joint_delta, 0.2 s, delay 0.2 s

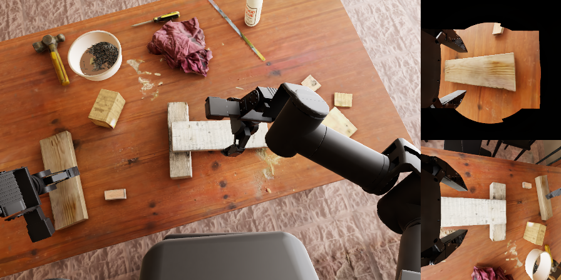R joints -46 -32 61 -108 1 54 63, 413 12 44, -4 47 -88, 100 9 0, 108. L joints 44 59 37 -117 -72 -55 -48, 284 477 33, 32 12 -94, -34 94 0, 108. Camera 146 -5 855, 29 5 -96, 1 -100 -5

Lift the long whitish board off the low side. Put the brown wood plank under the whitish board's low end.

R507502502512501486493500 L497500483504482510514500
